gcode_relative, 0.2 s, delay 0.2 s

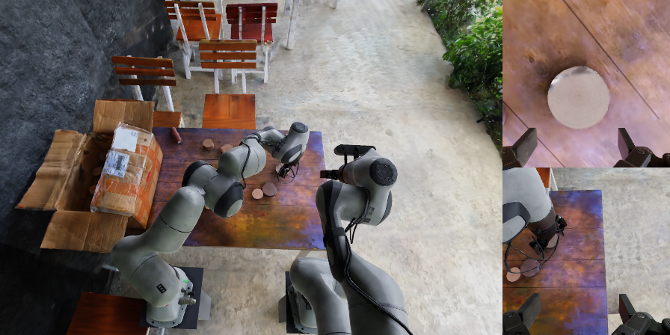R 350 -345 385, 46 -1 -89, 0 -100 1, 88. L 558 -216 38, -1 0 -100, 78 -62 0, 88. Camera -149 -35 1277, 50 1 -86, 4 -100 1

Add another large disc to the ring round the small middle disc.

T1 G91 G1 X0.0 Y0.0 Z0.0 A0.0 B0.0 C0.0 S87.7
T2 G91 G1 X5.3 Y6.0 Z-4.9
